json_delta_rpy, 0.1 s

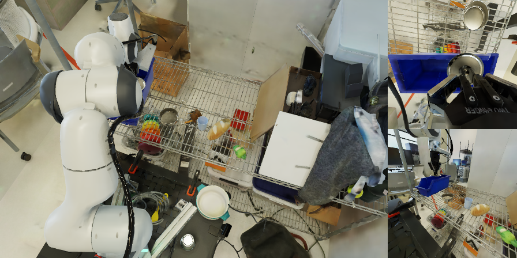R 608 306 139, -3 0 -100, -97 -26 3, 17. Camera -24 -260 1096, 47 20 -86, 40 -92 0

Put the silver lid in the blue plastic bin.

{"arm": {"position": {"x": 1.3, "y": 2.7, "z": -0.2}, "grip": 0.00}}
